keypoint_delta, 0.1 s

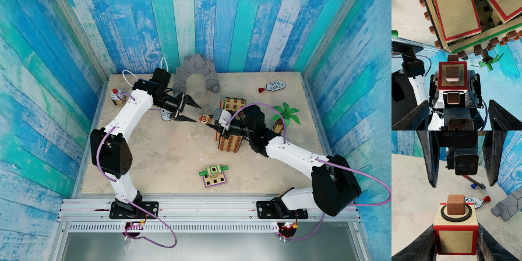R 37 722 453, -88 24 41, 32 -33 89, 31. L -16 698 469, 87 47 -13, 31 -34 89, 54. Camera 943, -2 87 49, 100 2 0

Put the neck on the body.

R500500500510491527490511473 L470483499501500505497506499
